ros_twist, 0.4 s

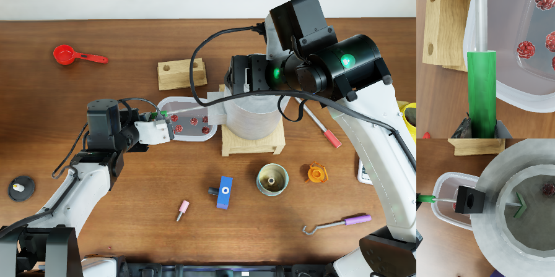R 360 -44 324, 39 37 -85, 19 -93 -32, 95. L 373 195 115, 69 -29 -66, -72 -19 -67, 14. Camera 30 33 898, 35 1 -94, 1 -100 -1

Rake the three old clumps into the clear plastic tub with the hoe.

right_twist: {linear: {x: 0.000, y: 0.000, z: 0.000}, angular: {x: 0.00, y: 0.00, z: 0.00}}
right_gripper: {position: 0.095}
left_twist: {linear: {x: -0.017, y: -0.017, z: 0.000}, angular: {x: 0.00, y: -0.01, z: 0.12}}
left_gripper: {position: 0.000}
